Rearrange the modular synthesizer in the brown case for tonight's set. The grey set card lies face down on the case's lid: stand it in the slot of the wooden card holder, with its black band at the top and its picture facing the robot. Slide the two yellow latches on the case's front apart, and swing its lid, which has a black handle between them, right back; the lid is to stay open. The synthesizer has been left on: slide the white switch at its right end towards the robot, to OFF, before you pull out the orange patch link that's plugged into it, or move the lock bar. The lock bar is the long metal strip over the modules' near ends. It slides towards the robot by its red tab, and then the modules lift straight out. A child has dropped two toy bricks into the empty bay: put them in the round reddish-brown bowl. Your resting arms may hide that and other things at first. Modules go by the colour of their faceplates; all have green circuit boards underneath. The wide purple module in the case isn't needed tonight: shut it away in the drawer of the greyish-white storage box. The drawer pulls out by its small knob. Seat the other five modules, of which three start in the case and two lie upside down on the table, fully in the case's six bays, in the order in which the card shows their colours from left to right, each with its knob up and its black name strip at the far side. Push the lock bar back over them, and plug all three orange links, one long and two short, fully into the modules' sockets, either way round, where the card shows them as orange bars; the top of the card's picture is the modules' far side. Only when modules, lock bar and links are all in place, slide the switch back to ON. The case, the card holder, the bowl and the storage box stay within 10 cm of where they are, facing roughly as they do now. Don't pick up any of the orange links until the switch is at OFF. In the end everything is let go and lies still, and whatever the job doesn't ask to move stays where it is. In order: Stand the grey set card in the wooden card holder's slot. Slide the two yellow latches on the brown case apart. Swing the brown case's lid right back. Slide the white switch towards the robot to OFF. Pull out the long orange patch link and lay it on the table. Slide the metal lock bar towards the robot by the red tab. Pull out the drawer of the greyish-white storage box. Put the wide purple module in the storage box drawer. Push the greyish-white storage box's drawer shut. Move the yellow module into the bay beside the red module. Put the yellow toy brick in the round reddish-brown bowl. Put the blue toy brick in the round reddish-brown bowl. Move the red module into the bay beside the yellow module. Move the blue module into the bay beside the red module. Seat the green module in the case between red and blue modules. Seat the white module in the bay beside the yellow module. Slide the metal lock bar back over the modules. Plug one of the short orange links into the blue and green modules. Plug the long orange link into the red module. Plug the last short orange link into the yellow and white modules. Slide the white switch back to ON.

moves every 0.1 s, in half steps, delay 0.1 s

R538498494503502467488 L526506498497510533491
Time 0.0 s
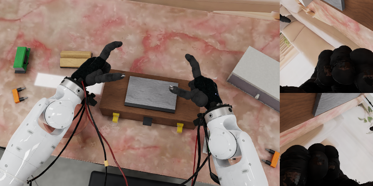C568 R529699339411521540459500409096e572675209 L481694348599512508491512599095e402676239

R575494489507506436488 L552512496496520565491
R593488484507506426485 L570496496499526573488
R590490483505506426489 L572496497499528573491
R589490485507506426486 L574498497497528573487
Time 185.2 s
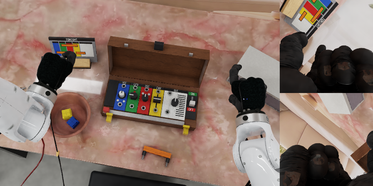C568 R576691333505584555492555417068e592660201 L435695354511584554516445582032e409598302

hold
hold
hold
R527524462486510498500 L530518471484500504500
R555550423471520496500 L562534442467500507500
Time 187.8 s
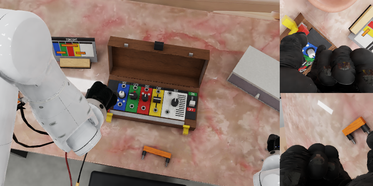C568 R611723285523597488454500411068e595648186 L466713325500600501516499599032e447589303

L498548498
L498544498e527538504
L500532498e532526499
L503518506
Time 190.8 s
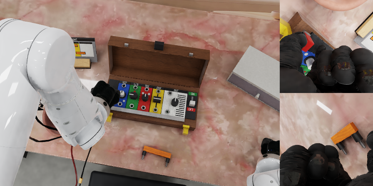C568 R612736284523597488455499411068e592653189 L467724330500600500516500599033e453597303

R498512502500500500492 L501498506
R500508502500500500481 L501498506
R500504500500500500484 L501498506
L501498506
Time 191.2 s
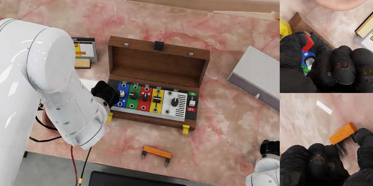C568 R612737285523597488455500411049e592653189 L467724330500600500516500599033e453597303

L501498506
L501498506
R498500500500500500506 L501498506
L501498506
L501498506
L501498506
L501498506
L501498506
L501498506
L501498506
R498466502 L501498506
R499432504 L501498506
R489392532504490501500 L501498506
R473376550507482503500 L501498506
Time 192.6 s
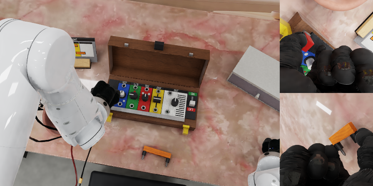C568 R609726286521597488456498410049e595650189 L467724330500600500516500599033e453597303

R467366564508480503500 L501498506
R465368564508480503500 L501498506
R466366568508480503500 L501498506
R464364570508480503500 L501498506
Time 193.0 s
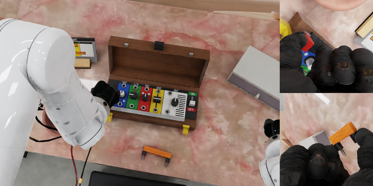C568 R602704296518598493467499406049e600644191 L467724330500600500516500599033e453597303

R456374573510480502500 L501498506
R448386574512480502500 L501498506
R439418568513472506500 L501498506
R434444560516464510500 L501498506
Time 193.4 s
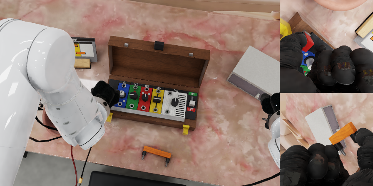C568 R589681311513599503484504401049e606641201 L467724330500600500516500599033e453597303

R425472552514462512500 L501498506
R419490550512462512500 L501498506
R414498549512462510500 L501498506
R415496551512464510500 L501498506
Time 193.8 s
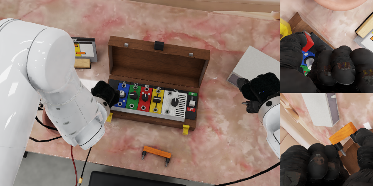C568 R572678321501599514512513402049e607641207 L467724330500600500516500599033e453597303

R428496545521466481500 L501498506
R443494539535470450500 L501498506
R431498526536468444500 L501498506
R429502525537468446500 L501498506
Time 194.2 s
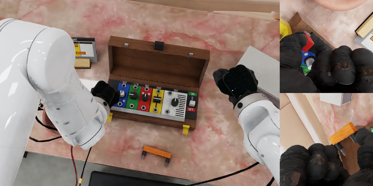C568 R561677329520592533536524410049e606645213 L467724330500600500516500599033e453597303

R431504524535470446500 L501498506
R435508524532470445500 L501498506
R437508525534470442500 L501498506
R439510527534470442500 L501498506
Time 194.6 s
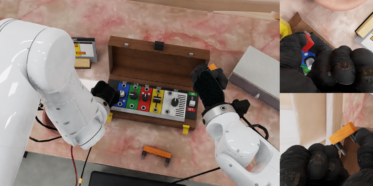C568 R547676335546559566569524431049e602652219 L467724330500600500516500599033e453597303

R442520519534470442500 L501498506
R447524512534472442500 L501498506
R440536507534470440500 L501498506
R432538506537468436500 L501498506
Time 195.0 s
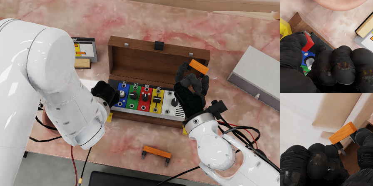C568 R534679338546516588588504453049e600653228 L467724330500600500516500599033e453597303

R433548498539470434500e514432648 L501498506
R435546496542468431500 L501498506
R430546492551462420500e455390717 L501498506
R426552491557456407500e418396712 L501498506
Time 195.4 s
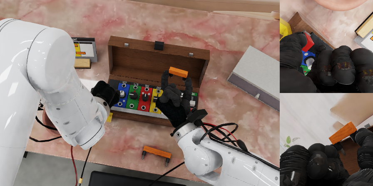C568 R523687336534488593592485465049e598647245 L467724330500600500516500599033e453597303

R451534495546464427500e427414660 L500492498
R478512503531476453500e446434603 L498486488
R496496511513490482500 L502458490
R497494505 L507436493
